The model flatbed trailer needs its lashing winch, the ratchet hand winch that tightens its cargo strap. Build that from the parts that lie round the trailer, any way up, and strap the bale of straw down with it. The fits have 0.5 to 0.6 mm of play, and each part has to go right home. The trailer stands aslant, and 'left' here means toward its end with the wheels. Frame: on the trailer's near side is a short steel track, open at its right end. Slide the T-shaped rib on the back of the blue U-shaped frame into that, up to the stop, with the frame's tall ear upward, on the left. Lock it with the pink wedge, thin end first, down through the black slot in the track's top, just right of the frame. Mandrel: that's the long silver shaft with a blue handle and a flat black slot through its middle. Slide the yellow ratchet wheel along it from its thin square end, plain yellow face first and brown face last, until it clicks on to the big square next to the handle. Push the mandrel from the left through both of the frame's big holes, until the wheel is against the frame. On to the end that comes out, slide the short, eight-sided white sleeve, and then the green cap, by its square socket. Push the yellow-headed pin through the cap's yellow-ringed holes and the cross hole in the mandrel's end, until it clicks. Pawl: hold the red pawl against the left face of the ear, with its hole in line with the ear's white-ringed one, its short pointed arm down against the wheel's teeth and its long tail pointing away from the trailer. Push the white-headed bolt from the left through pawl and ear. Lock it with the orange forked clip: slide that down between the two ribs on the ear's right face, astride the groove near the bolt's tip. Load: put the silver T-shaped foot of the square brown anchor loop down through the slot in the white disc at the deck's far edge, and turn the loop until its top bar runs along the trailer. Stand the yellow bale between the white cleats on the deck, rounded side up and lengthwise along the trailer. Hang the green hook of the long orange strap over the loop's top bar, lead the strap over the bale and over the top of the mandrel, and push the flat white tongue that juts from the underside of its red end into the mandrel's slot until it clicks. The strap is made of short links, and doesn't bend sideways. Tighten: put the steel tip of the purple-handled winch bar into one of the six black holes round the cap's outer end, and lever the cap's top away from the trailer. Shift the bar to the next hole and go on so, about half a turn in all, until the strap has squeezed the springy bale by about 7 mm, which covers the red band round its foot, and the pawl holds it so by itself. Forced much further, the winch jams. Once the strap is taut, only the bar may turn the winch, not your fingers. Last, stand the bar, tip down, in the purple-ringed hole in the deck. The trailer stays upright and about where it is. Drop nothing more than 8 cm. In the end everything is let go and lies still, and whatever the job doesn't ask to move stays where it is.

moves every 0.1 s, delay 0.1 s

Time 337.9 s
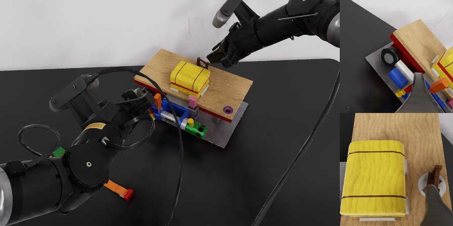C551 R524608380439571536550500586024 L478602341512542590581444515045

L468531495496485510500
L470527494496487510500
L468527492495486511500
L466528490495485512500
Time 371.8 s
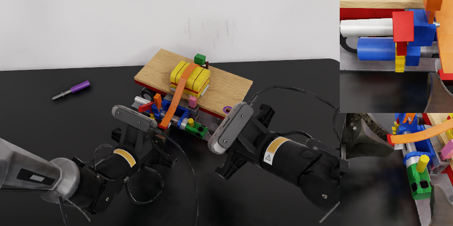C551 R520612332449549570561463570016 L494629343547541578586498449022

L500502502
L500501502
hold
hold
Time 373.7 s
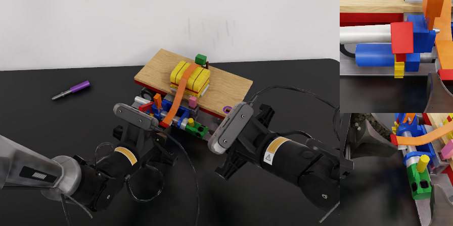C551 R520612332449549570561463570016 L495629344548540578586499448022

L501501502
L500500500500500500490
hold
L500500499
L499499499
hold
L499500497
L499500495
L498501494
L497501493
L497500495
L498500496
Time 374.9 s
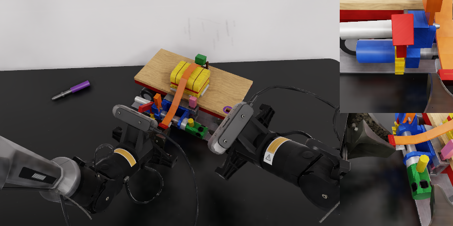C551 R520612332449549570561463570016 L494629343548541578586499448022

L499499497
L499499497
L499499497
L499499497
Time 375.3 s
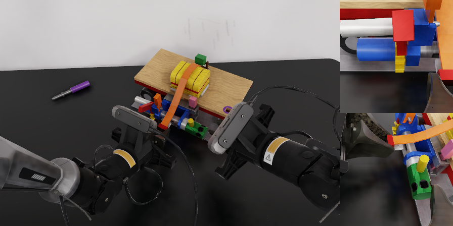C551 R520612332449549570561463570016 L494629343548541578586499448022

L500498498
L500498499
hold
hold
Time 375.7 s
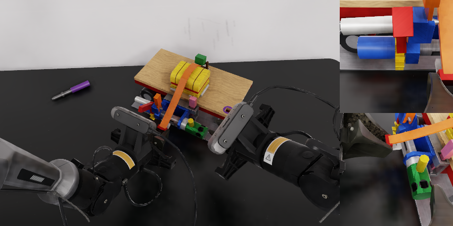C551 R520612332449549570561463570016 L494629343548540578586499448022

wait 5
L501501502
L502501503
L502501503
L502501503
L502501503
L502501503
L501502502
L500503500
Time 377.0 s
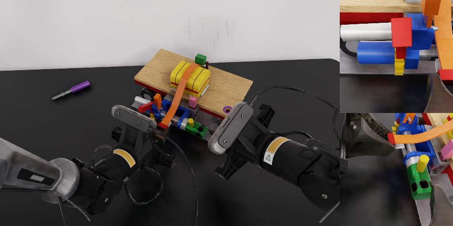C551 R520612332449549570561463570016 L494628343548539578586499448022

L500504500
L500503500
hold
hold
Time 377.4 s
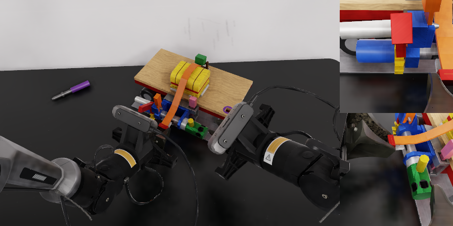C551 R520612332449549570561463570016 L494629343548540578586499448022

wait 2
L500500501
L501499502
L501499502
L501499503
L500499503
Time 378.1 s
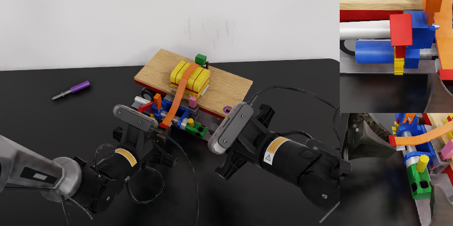C551 R520612332449549570561463570016 L495629344548540578586498448022

L500499503
L500499502
L499499502
L499498503
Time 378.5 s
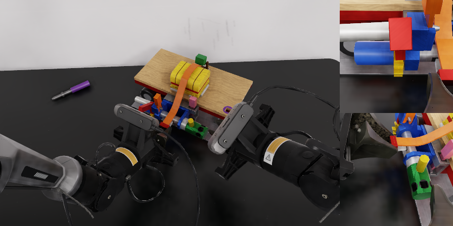C551 R520612332449549570561463570016 L495629344548541578586498448022

L499497504
L501496504
L501496504
L502496505
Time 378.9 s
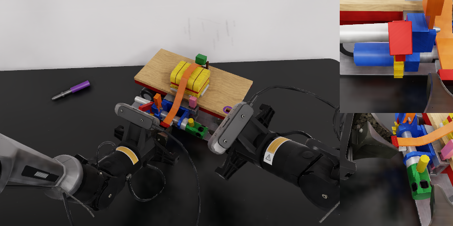C551 R520612332449549570561463570016 L495629345548541578586498448022

L503496506
L504497507
L504498508
L503498506
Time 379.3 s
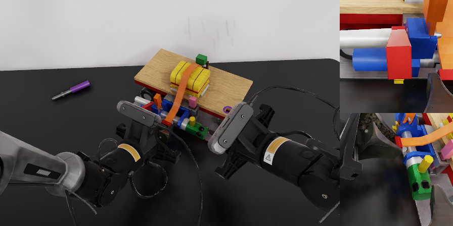C551 R520612332449549570561463570016 L497629346548541578586498448022

L501498504
L500499502
L500499502
hold
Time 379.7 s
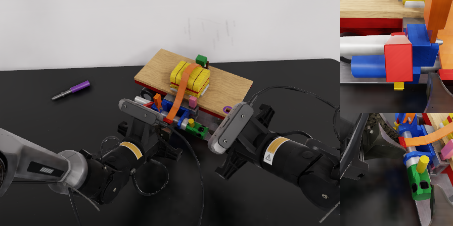C551 R520612332449549570561463570016 L497629347548540578586498448022

hold
L501493503502500498490
L503487505505500497490
L504483507506500496490
L504479509507500495490
L504480509507500495490
L504480509507500495490
L504480509507500495490
L504480509507500496490
L503485507505500497490
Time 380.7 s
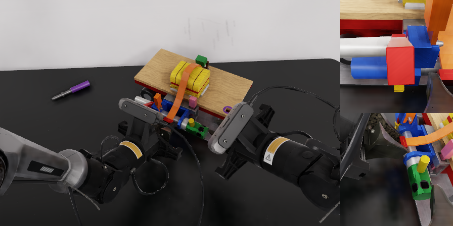C551 R520612332449549570561463570016 L497629347548540578585498448022

L502488505504500497490
L501490504503500498490
L501493503
L501495503502500499490
L500497501501500499490
L500499500500500500490
L499500500
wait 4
L500499500500500500514
L500499500500500500507
L500500500500500500505
hold
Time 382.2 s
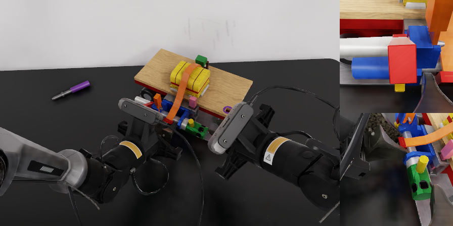C551 R520612332449549570561463570016 L497629347548540578586498448029

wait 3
L500498497
L499497495
L495495490
L491493486
L486493486500499501500
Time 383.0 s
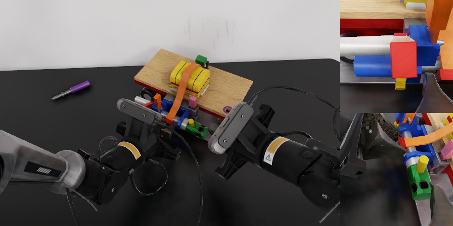C551 R520612332449549570561463570016 L496628345548541578586498448029

L483493489500499502500
L479494495499497505500
L475496499498496507500
L470500502496496510500
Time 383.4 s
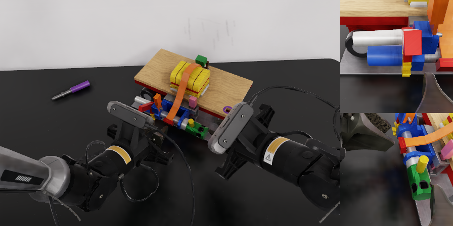C551 R520612332449549570561463570016 L491625343546542578586501449029

L466503503494495511500
L462506504493494512500
L460506505492494513500
L457506506490495514500
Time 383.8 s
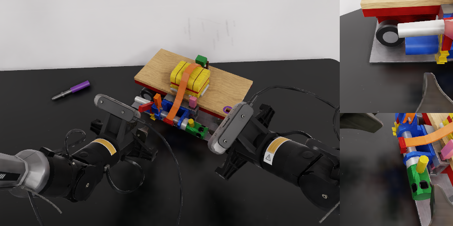C551 R520612332449549570561463570016 L480627345535552578588510453029

L455504508488495515500
L468502506491497511500
L468501507490498510500
L465501508487499510500
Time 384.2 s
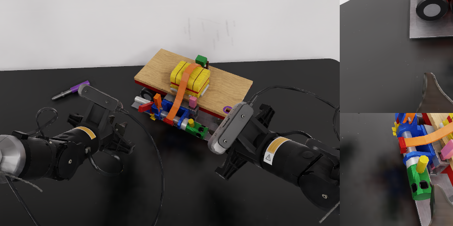C551 R520612332449549570561463570016 L467628348524565572587518455029

L469500507488500509500
L467499511487503508500
L468499512486504508500
L477498510489505505500
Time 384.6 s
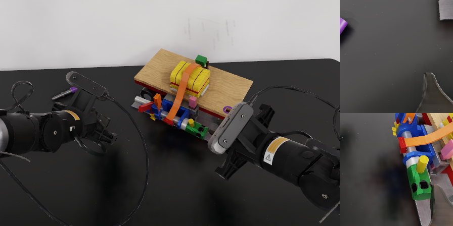C551 R520612332449549570561463570016 L456627353516576563585522452029

L484502506490505502500
L483502511489506499500
L479500519487509499500
L476498522487510499500
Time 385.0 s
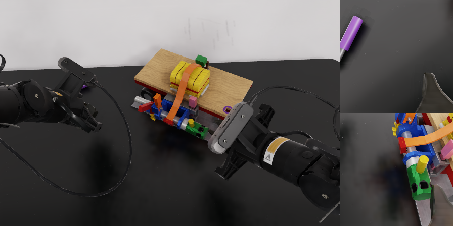C551 R520612332449549570561463570016 L449626358518582554581519444029

L476498524489511498500
L477499524490513496500
L477499525491514496500
L476500525493515494500
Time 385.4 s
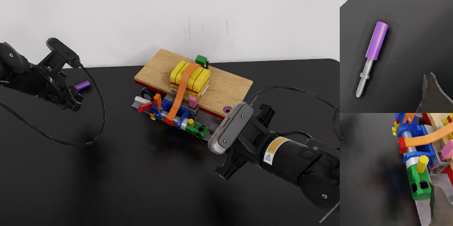C551 R520612332449549570561463570016 L439625368525587543573512433029

L476501523494516493500
L478502520496516493500
L487502512497512494500
L491503508498510495500
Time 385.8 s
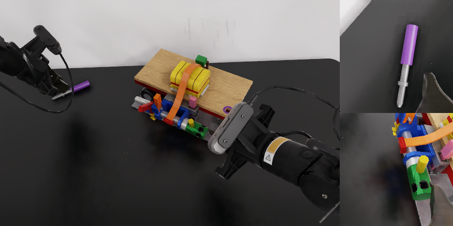C551 R520612332449549570561463570016 L429626377535587536563506423029

L492504506498509495500
L492504506499508495500
L494504504499508495500
L494502503499506495500
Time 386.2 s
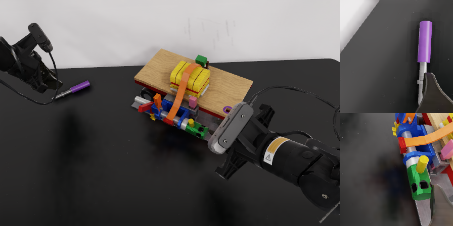C551 R520612332449549570561463570016 L425627380540586533557505418029

L497501502499505496500
L499501501499505496500
L499502501499505496500
L499503501500505496500
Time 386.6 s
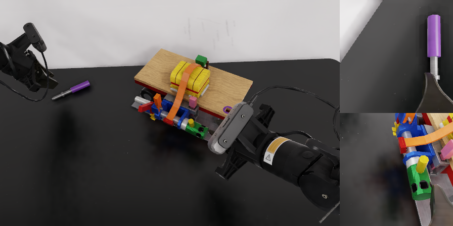C551 R520612332449549570561463570016 L423628382542585531553504415029

L499503500500504496500
L501501499499503496500
L504499498499502496500
L505499498499502497500
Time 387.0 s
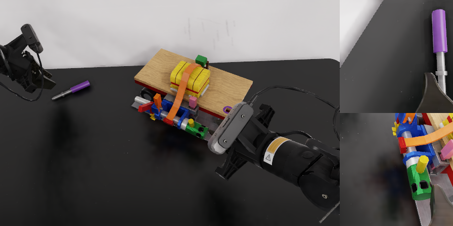C551 R520612332449549570561463570016 L421629383544585530551504414029

L506499498499501497500
L506499498499501497500
L506499497499501497500
L505499498
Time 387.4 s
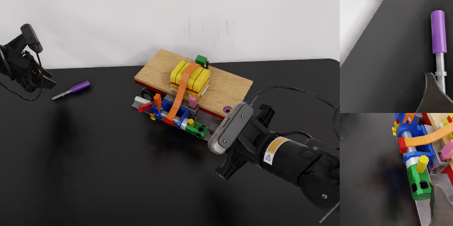C551 R520612332449549570561463570016 L421629382545584530551503414029

L503499499
L502500499
hold
hold
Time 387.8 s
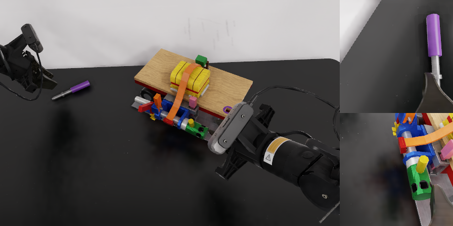C551 R520612332449549570561463570016 L422628382546584529550502414029

hold
L503505501
L506509502499499500500
L508517503
L509522503498498500500
L510522503
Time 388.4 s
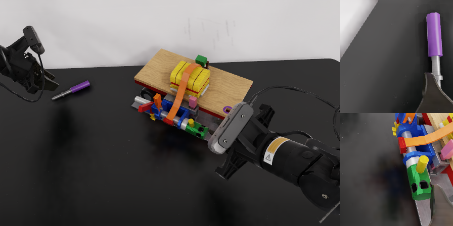C551 R520612332449549570561463570016 L423632382547584528551501414029

L509519504
L508515504499499500500
L507513504
L506511504
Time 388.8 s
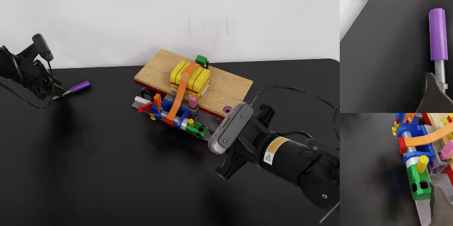C551 R520612332449549570561463570016 L425637383547584527551499414029

L505509505
L505508505
L505508505500500500500
L504506505
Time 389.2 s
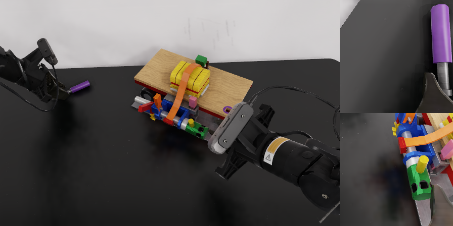C551 R520612332449549570561463570016 L426640383547584526551498414029

L504504504
L503501503
L503499503
L502499503
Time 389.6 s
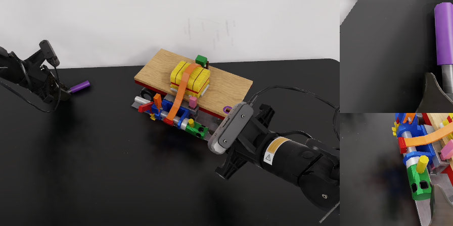C551 R520612332449549570561463570016 L427642384547584526551498414029

L502499503
L502499502
L501500502
L500500501
L500500501500499500472
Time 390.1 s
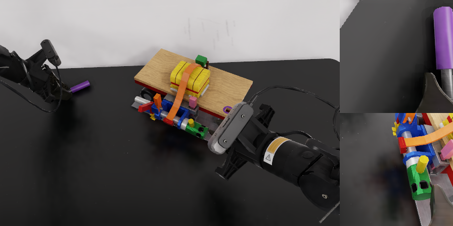C551 R520612332449549570561463570016 L428641384547584526551499414029

L500500500500500500472
L500500500500500500486
L500500500500500500490
L500500500500500500490
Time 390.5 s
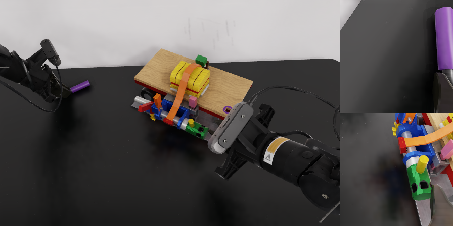C551 R520612332449549570561463570016 L427641384547584527551499414012

L500500500500500500490
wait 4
R504497500499501501514 L500496499
R508494500498503502514 L500493499
R516490499495508504507 L504482499
R523488498493512506500 L508471498501499501490
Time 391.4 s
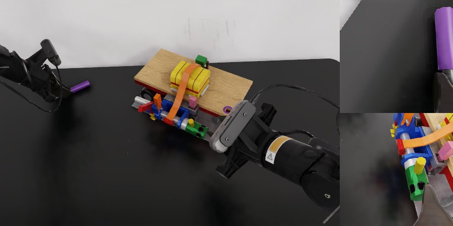C551 R521610332449549571563465569030 L428641384547584527552498415012

R526490496490514507500 L515460497503498502490
R526494493488514507500 L521456494504498503490
R523499492488512506500 L521461493504498504490
R520502491487511506500 L523466490504497504490
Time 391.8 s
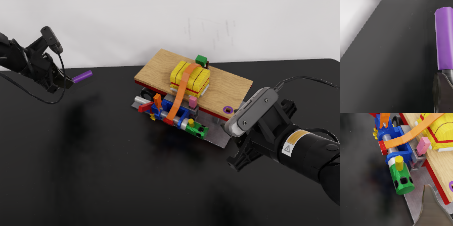C551 R528605330456552573575476562030 L434629383545584530554502416012

R518504491487510507500 L524468488504496504490
R517504490487510507500 L525468486505495504490
R515504489487509507500 L526468484505495503490
R513505488486508507500 L527469482506495503490
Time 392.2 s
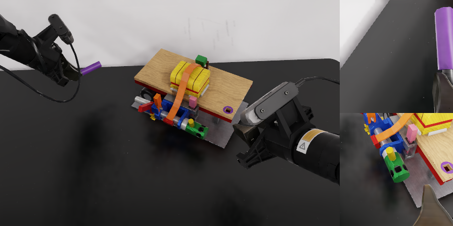C551 R533605328459557571582490556030 L443619379541584536557507418012

R511506488486509507500 L527470481506495503490
R509507489486508508500 L526473478506495502490
R506506489486508508500 L526475476506495502490
R505505489486507508500 L525477475507495501490
